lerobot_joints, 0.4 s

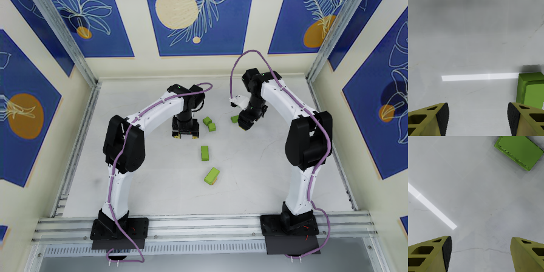R joints 16 115 101 -72 -1 -32, 386 -194 110, 5 4 -100, 74 -67 1, 51. L joints -35 125 109 -75 1 -32, 342 67 81, -3 1 -100, -5 -100 -1, 50. Camera -112 -6 851, 51 0 -86, -2 -100 -1
{"right_j1.pos": 16.0, "right_j2.pos": 115.4, "right_j3.pos": 101.0, "right_j4.pos": -71.6, "right_j5.pos": -1.4, "right_j6.pos": -32.2, "right_grip.pos": 55, "left_j1.pos": -34.6, "left_j2.pos": 124.7, "left_j3.pos": 108.6, "left_j4.pos": -75.2, "left_j5.pos": 0.6, "left_j6.pos": -31.5, "left_grip.pos": 53}

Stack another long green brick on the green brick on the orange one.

{"right_j1.pos": 14.0, "right_j2.pos": 118.4, "right_j3.pos": 105.6, "right_j4.pos": -73.9, "right_j5.pos": -2.4, "right_j6.pos": -34.4, "right_grip.pos": 55, "left_j1.pos": -42.7, "left_j2.pos": 121.9, "left_j3.pos": 105.4, "left_j4.pos": -70.0, "left_j5.pos": 0.6, "left_j6.pos": -44.3, "left_grip.pos": 54}
